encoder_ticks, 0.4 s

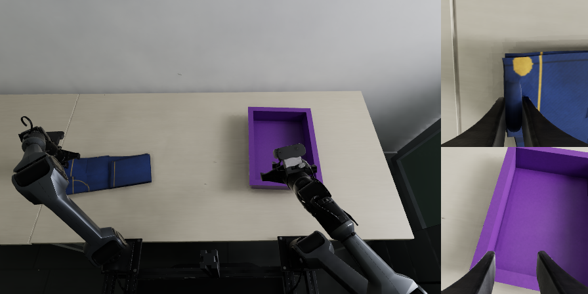R joints 28 52 -36 -20 41 30, 239 -228 237, 69 11 -71, 15 -99 0, 35. L joints 38 124 -88 5 55 29, 329 589 55, 2 12 -99, 12 -99 -12, 12. Camera -102 -39 968, 49 0 -87, 0 -100 -1
2362,2639,1633,1816,2510,2394,35,2484,3456,1043,2105,2675,2383,12

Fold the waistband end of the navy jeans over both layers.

2362,2639,1633,1816,2510,2394,36,2484,3442,1032,2104,2684,2389,0
